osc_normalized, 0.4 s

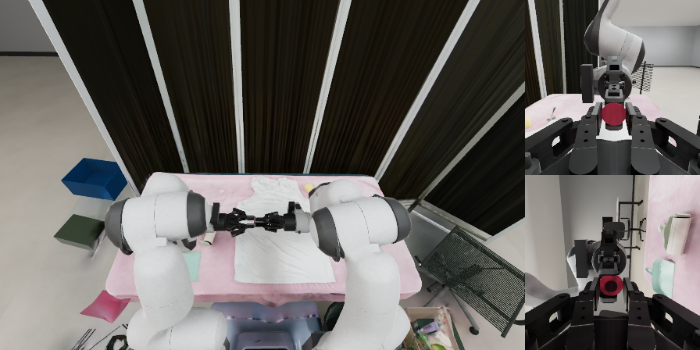R 421 52 206, -4 100 0, 0 0 -100, 26. L 419 84 210, 5 -100 -1, -100 -5 0, 26. Camera -129 33 1085, 69 1 -73, 3 -100 1

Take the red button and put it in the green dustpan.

[0.000, 0.000, 0.000, 0.010, 0.001, 0.012, -0.06, 0.000, 0.000, 0.000, 0.000, 0.000, 0.000, 1.00]
